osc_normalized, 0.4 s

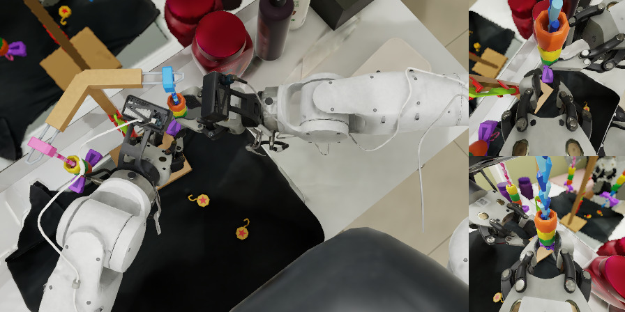R 460 -80 239, 64 74 -22, 76 -65 0, 29. L 445 -45 217, 43 -68 -60, -85 -53 -1, 21. Camera 211 -7 980, 17 -13 -98, -61 -79 0

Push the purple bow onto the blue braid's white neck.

[0.000, 0.000, 0.000, 0.000, 0.000, 0.000, 1.00, -0.011, -0.006, -0.001, 0.000, 0.000, 0.000, 1.00]
